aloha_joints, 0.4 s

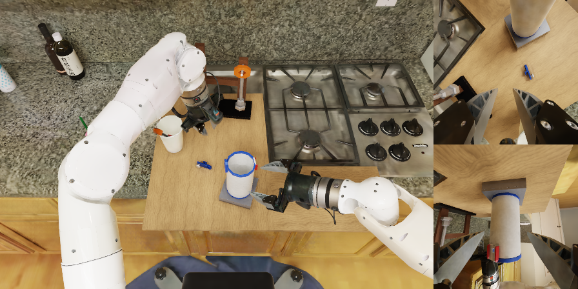R joints 114 -2 -124 -125 -107 -11 -32, 392 -83 140, 39 82 -42, -90 43 -1, 84. L joints -27 -80 36 -46 -46 -18 -82, 556 58 144, 4 -17 -99, -72 67 -15, 28. Camera -3 -2 877, 57 4 -82, 3 -100 -3
[-0.479, -1.404, 0.630, -0.796, -0.805, -0.312, -1.437, 0.33, 1.991, -0.042, -2.157, -2.182, -1.866, -0.196, -0.551, 0.99]

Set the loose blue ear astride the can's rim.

[-0.455, -1.327, 0.691, -0.843, -0.926, -0.208, -1.445, 0.32, 1.991, -0.042, -2.157, -2.182, -1.866, -0.196, -0.551, 1.00]
